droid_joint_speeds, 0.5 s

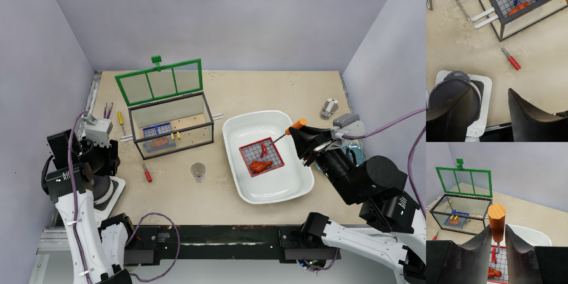R joints 58 31 62 -25 31 -1, 178 -178 426, 88 47 7, 47 -88 -3, 16. L joints 21 45 57 -61 22 24, 197 327 221, 70 -13 -70, -19 -98 -1, 45. Camera -150 22 976, 47 0 -88, -1 -100 0

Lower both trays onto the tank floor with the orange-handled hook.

[-0.09, 0.85, 0.52, 0.36, 0.03, 0.00, 1.00, 0.00, 0.00, 0.00, 0.00, 0.00, 0.00, 0.49]
